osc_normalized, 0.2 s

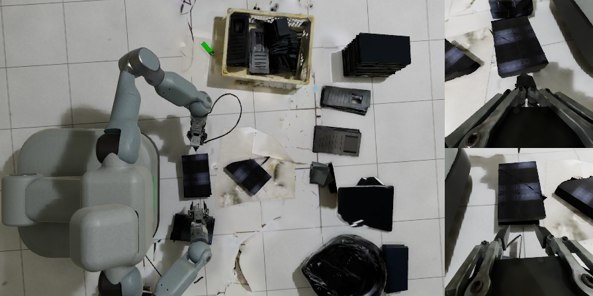R 231 -61 92, -4 60 -80, 100 6 0, 52. L 221 192 94, -9 -67 -73, -99 14 -1, 0. Camera 299 240 2021, 3 -2 -100, 100 -1 3

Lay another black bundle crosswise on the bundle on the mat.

[0.008, 0.035, -0.094, 0.002, -0.003, 0.038, 0.00, -0.028, -0.001, -0.099, -0.003, 0.006, 0.036, 1.00]
